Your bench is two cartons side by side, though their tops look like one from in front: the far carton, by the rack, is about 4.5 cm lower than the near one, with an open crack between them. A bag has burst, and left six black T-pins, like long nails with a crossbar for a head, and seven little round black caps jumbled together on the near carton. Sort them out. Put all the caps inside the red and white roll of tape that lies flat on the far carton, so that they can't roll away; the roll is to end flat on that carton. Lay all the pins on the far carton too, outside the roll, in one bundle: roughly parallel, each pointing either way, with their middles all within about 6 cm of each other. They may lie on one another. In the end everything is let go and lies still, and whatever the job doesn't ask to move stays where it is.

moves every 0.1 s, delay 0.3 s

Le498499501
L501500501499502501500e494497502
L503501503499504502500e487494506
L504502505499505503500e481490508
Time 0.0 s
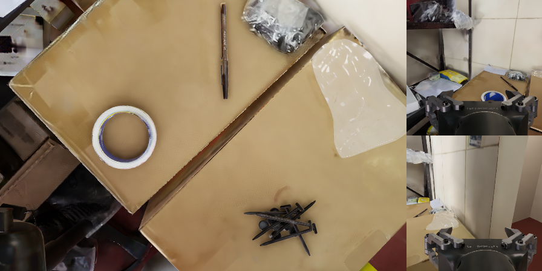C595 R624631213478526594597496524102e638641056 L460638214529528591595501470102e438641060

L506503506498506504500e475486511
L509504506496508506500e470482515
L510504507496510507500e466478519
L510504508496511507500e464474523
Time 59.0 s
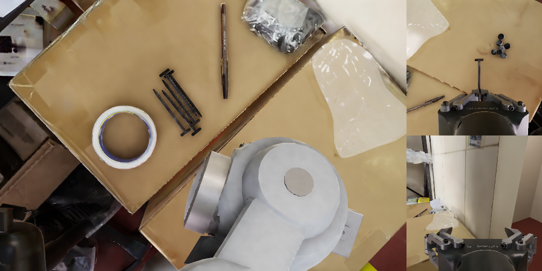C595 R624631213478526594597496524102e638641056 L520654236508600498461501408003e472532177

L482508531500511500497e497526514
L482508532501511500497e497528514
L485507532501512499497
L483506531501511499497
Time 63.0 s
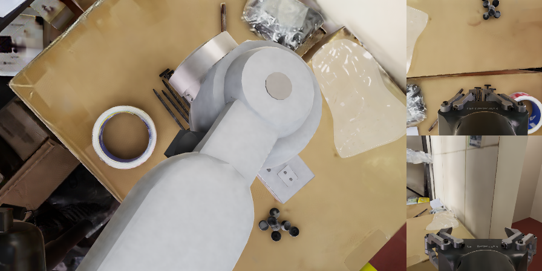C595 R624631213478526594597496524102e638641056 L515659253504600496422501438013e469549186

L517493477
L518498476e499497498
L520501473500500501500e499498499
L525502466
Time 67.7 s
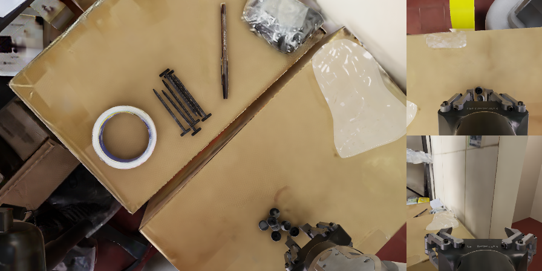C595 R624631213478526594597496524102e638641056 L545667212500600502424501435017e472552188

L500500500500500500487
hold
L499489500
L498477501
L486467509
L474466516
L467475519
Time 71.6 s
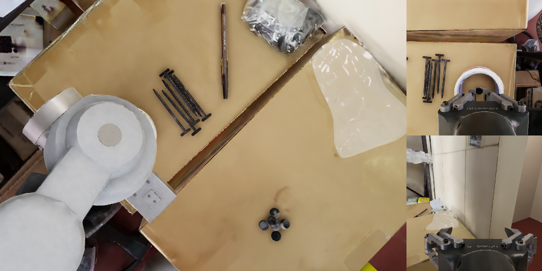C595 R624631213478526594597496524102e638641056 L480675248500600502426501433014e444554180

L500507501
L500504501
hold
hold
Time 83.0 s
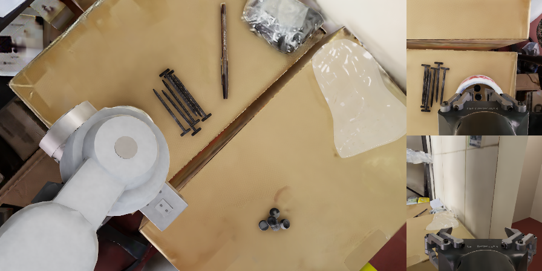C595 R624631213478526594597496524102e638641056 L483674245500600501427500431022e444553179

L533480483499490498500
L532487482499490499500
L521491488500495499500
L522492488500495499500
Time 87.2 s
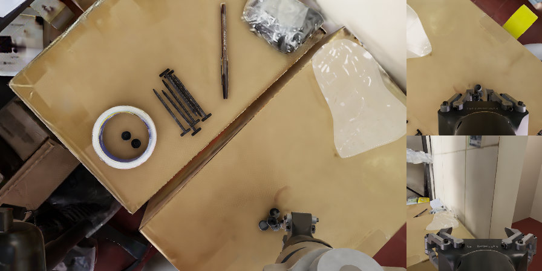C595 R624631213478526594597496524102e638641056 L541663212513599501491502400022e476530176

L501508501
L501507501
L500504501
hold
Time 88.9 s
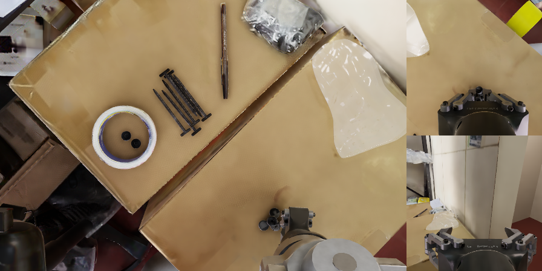C595 R624631213478526594597496524102e638641056 L542667212512599500492501400015e478531177

L467475522502510502490
L469483521501509502490
L469489519501509501490
L482492514501505500490e483503500
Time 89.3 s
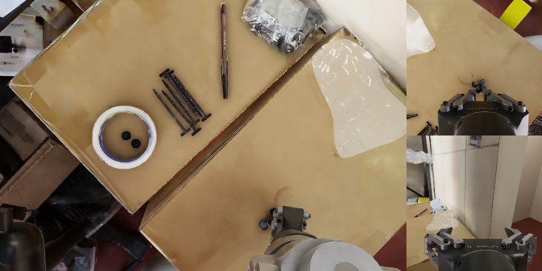C595 R624631213478526594597496524102e638641056 L534656216511599500482502402015e475526173

L481497513501505501490e482508503
L477502514501508501490
L470502519501509501490
L481501512500505500490
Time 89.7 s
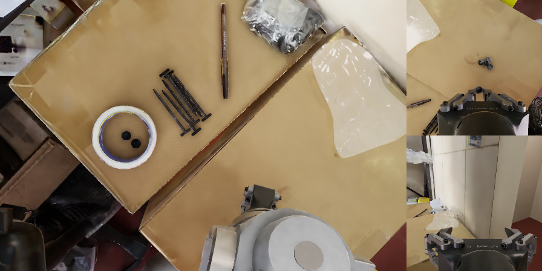C595 R624631213478526594597496524102e638641056 L523653223508600500471502404015e470525171

L481503512501505500490e485510504
L475506515501508501490e483513505
L470508518500508501490
L483504512500505501490
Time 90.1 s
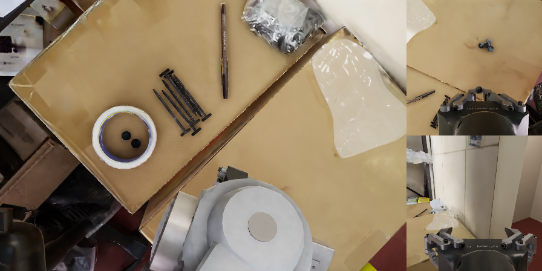C595 R624631213478526594597496524102e638641056 L514654229507600500460503408015e465528172

L480504513501505501490
L475505516501508501490
L466508519501508502490
L480504512501505501490e490509503
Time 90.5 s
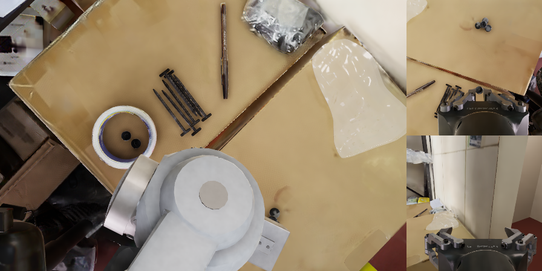C595 R624631213478526594597496524102e638641056 L504656235505600500449503414015e460532174

L481504512501505500490e489509502
L477505515501508500490
L468507519501509502490
L480504513500505501490
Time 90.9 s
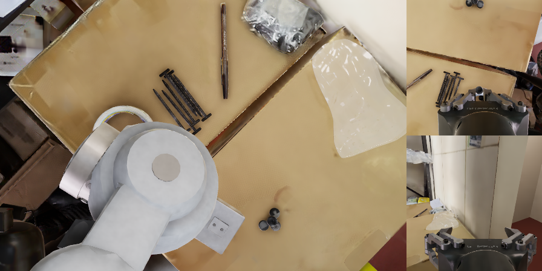C595 R624631213478526594597496524102e638641056 L494659241503600500442502419015e457535175

L482510512500505501490
L478516514501508501490
L474520514501508501490
L484512509501504501490
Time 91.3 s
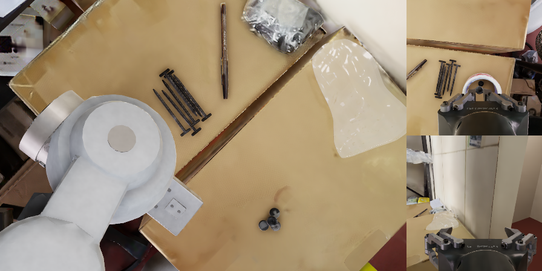C595 R624631213478526594597496524102e638641056 L485661247501600501433501426015e455538177

L494512505
L499515503
L499518501
L499514501
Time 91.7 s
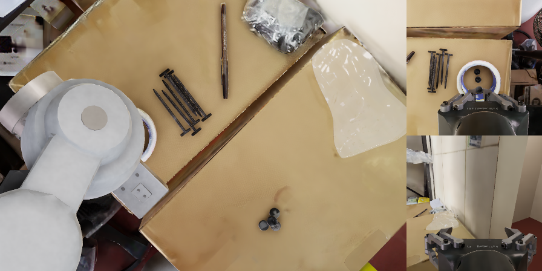C595 R624631213478526594597496524102e638641056 L478667251500600502427501432015e454543179

L499510502
L499508502
L499507502
L499507502
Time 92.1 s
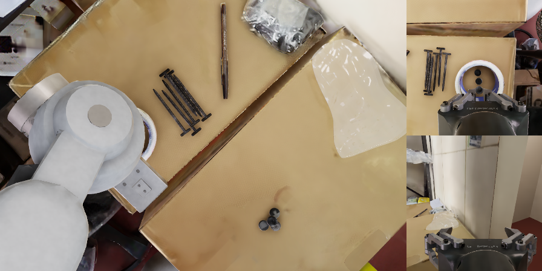C595 R624631213478526594597496524102e638641056 L478673251500600502427501432015e455546180

L499507502
L499507502
L500504502
hold
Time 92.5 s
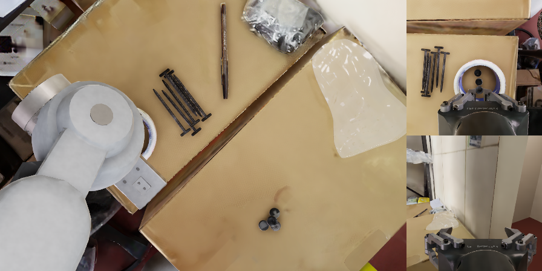C595 R624631213478526594597496524102e638641056 L477677251500600502427501432015e455547181

hold
hold
hold
hold
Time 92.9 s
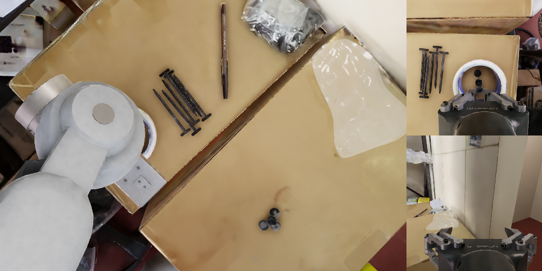C595 R624631213478526594597496524102e638641056 L477678251500600502427501432015e455548182

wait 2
L500499500500500500514
L500499500500500500508
L500482500500502500506
L500466500500504500500
L515455493500510499500
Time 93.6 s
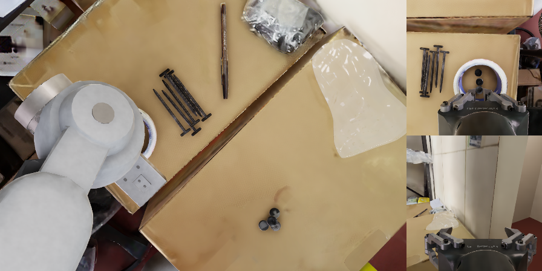C595 R624631213478526594597496524102e638641056 L477678252500600502427501432019e455547182

L529456483500516499500
L535470479500516500500
L534482479499513500500
L532489477499512500500
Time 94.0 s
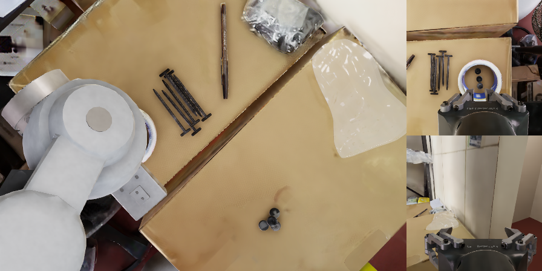C595 R624631213478526594597496524102e638641056 L480665251500600502420501439022e455541178

L522491485500509500500
L524492485499509499500
L527493482499510500500
L534490480500512500500
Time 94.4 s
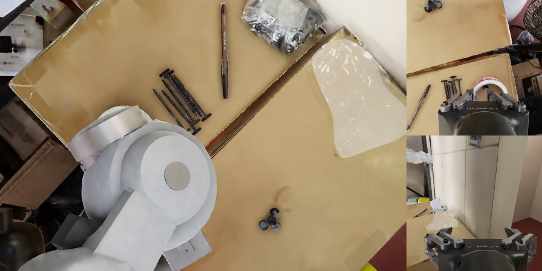C595 R624631213478526594597496524102e638641056 L493657244500600502411501455022e458534175

L525493485500509500500e500498499
L523497485500508500500e498502501
L527501482499510499500
L534501478499512499500
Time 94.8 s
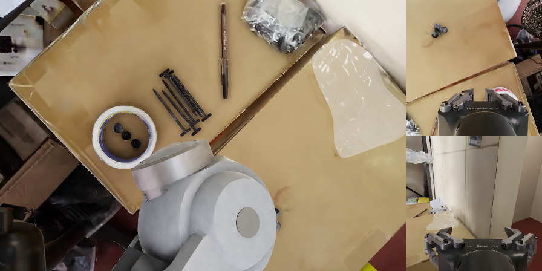C595 R624631213478526594597496524102e638641056 L504654239500600502406501467022e461531173

L524501483499508500500
L524502483499509500500
L528502483500510500500e503507506
L533503479500512500500e504509508
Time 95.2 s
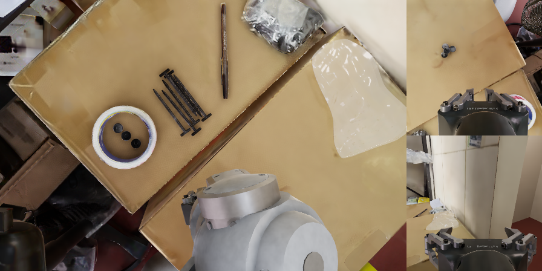C595 R624631213478526594597496524102e638641056 L515654233501600502402501480022e463531174

L524503483499508499500
L519502486499507500500
L518502488500507500500
L518502488500507500500e500510507
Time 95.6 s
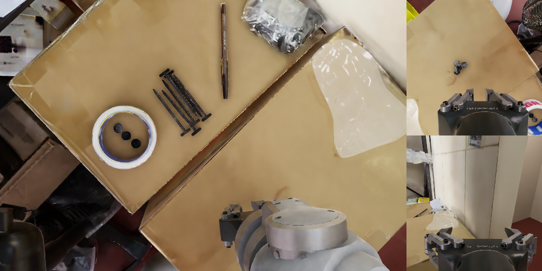C595 R624631213478526594597496524102e638641056 L527655227501600502400501494022e466533176

L513502490499505500500e496513508
L511502491499503499500
L509500494500503500500
L508500494500503500500
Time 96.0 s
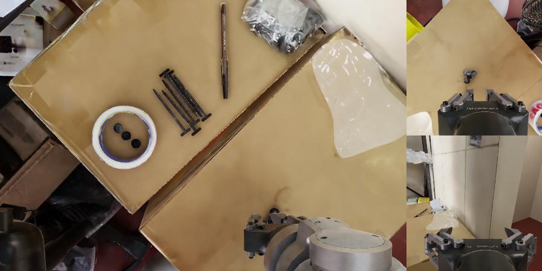C595 R624631213478526594597496524102e638641056 L533655224501600502400501502022e468534178

L508500494e496511506
L507501495500503500500e494513507
L507501494499503499500
L505500495
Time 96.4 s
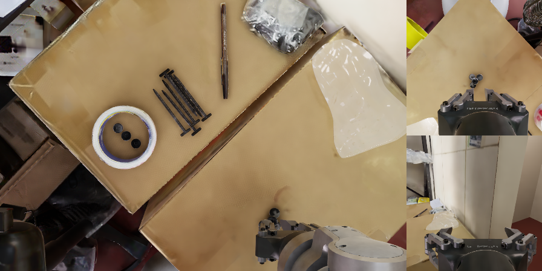C595 R624631213478526594597496524102e638641056 L536655222501600502400501505022e468536179

L502500497
L501500498e498505502
L501500498
hold
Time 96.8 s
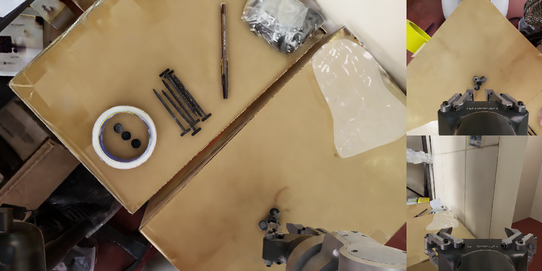C595 R624631213478526594597496524102e638641056 L538656221502600502400501508022e467539181

hold
hold
hold
hold
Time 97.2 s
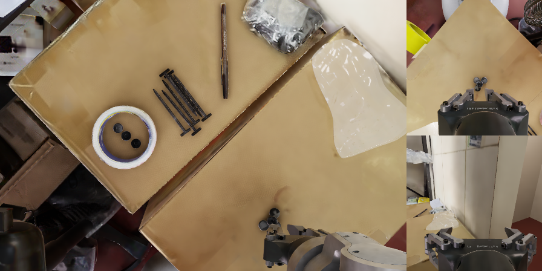C595 R624631213478526594597496524102e638641056 L539656220502600501400502508022e467541181

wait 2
L499509500
L499515500
L499517498
L499514499
L500512499e497515507
L500510499e495516507
L501508498
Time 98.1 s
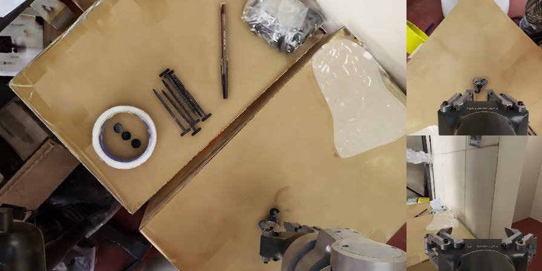C595 R624631213478526594597496524102e638641056 L538660221502600501400502508022e466543183

L500507499
L500508499
L500507499
L499504500e498509503
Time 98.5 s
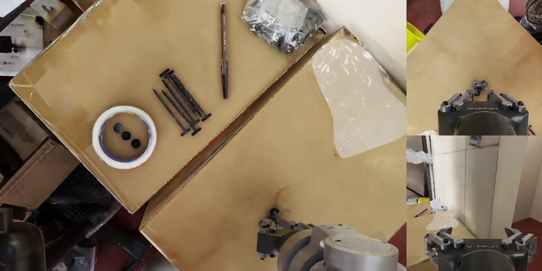C595 R624631213478526594597496524102e638641056 L538664220501600501400501508022e465548185

L500502500e498507503
hold
hold
L500501500500500500478
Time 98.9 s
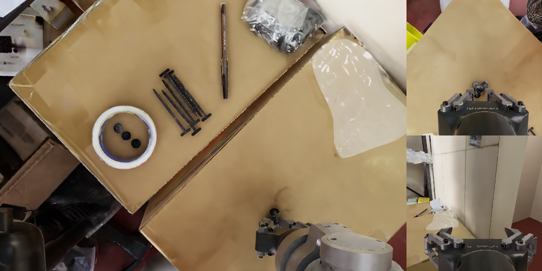C595 R624631213478526594597496524102e638641056 L538666220502600501400501508022e465549185

L500501500500500500478
L500501500500500500486
L500501500500500500487
L500501500500500500487
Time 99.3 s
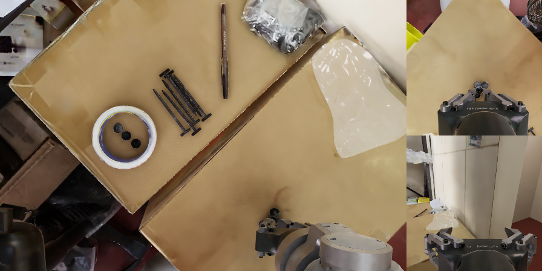C595 R624631213478526594597496524102e638641056 L538666220502600501400502508014e465550186

hold
L500492500
L500483500
L500470501
L501462502
L501475502
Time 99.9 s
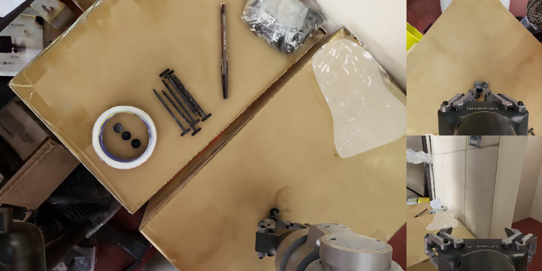C595 R624631213478526594597496524102e638641056 L538665220501600501400501508014e465549185

L500490502
L498499500
hold
hold
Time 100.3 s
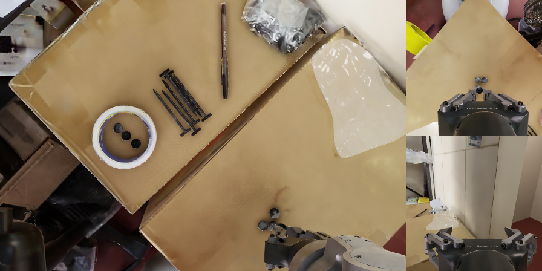C595 R624631213478526594597496524102e638641056 L539655220502600501400502508014e463544183

hold
L489501505
L478502511
L470504516
L469504517501498500490
L469505517501497500490
L469505516501497500490
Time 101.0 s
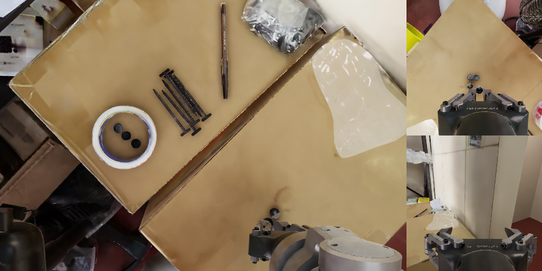C595 R624631213478526594597496524102e638641056 L533655223501600501400501509014e459545182

L469505516501497500490
L468505517501497500490
L479503512
L479503512501498500490
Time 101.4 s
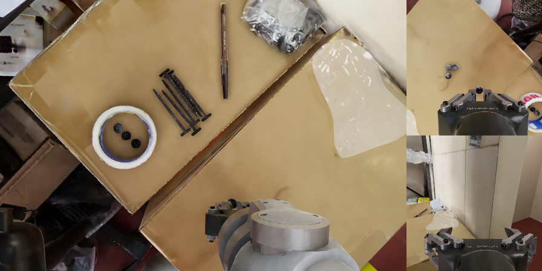C595 R624631213478526594597496524102e638641056 L520657229501600503400501505014e451547180

L474504515
L466505518501497500490
L478504512
L479503512501498500490
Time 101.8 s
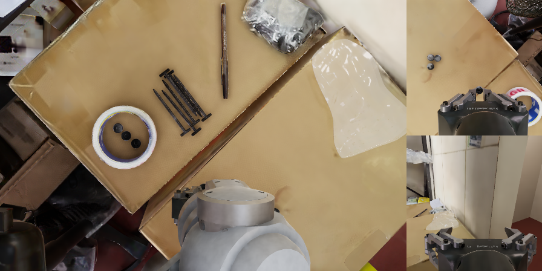C595 R624631213478526594597496524102e638641056 L508659236501600504400501503014e445549177

L474504514501498499490
L466505518501497500490
L477503512
L480508512501498500490
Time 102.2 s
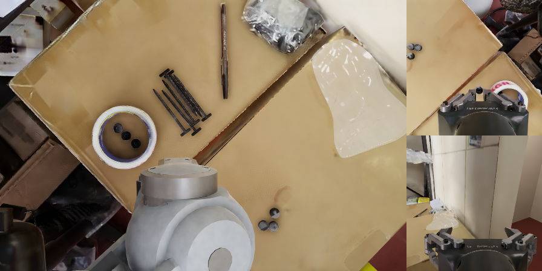C595 R624631213478526594597496524102e638641056 L499660240501600506400501501014e440551176

L476514514502497499490
L471517514501497500490
L481511509
L493513505
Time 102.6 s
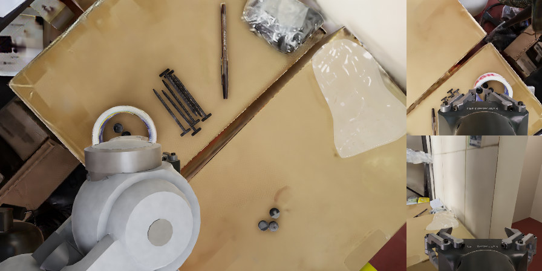C595 R624631213478526594597496524102e638641056 L489662246501600507400501498014e436553174

L498517503
L498519500500499499490
L498514501
L499511501e504499503
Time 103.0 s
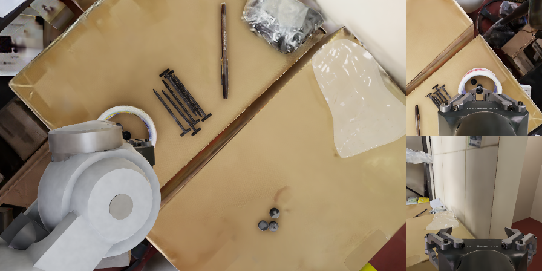C595 R624631213478526594597496524102e638641056 L482669249500600508400501497014e433557174

L500509501e506497503
L498507503
L499506503
L499508502
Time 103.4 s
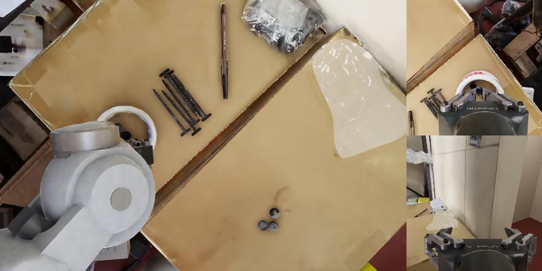C595 R624631213478526594597496524102e638641056 L482674248501600508400502496014e434559175

L500508501
L500505501
L500502501
hold
